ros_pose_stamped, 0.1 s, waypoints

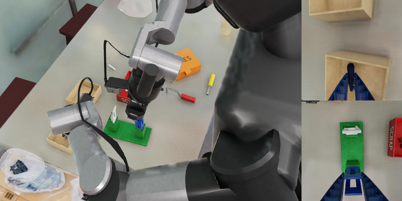R 317 -30 138, 23 3 -97, 11 -99 0, 28. L 544 54 31, 43 -25 -86, -90 -5 -44, 10. Camera 85 414 937, 22 -53 -82, -92 -38 0
right_pose: {position: {x: 0.3171, y: -0.0305, z: 0.1383}, orientation: {x: -0.992, y: -0.053, z: -0.114, w: 0.007}}
right_gripper: {position: 0.0275}
left_pose: {position: {x: 0.5440, y: 0.0536, z: 0.0314}, orientation: {x: -0.681, y: 0.685, z: -0.251, w: 0.068}}
left_gripper: {position: 0.0097}

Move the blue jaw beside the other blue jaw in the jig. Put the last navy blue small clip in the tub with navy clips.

right_pose: {position: {x: 0.3166, y: -0.0298, z: 0.1390}, orientation: {x: -0.992, y: -0.055, z: -0.110, w: 0.008}}
right_gripper: {position: 0.0413}
left_pose: {position: {x: 0.5447, y: 0.0534, z: 0.0321}, orientation: {x: -0.681, y: 0.685, z: -0.250, w: 0.068}}
left_gripper: {position: 0.0214}
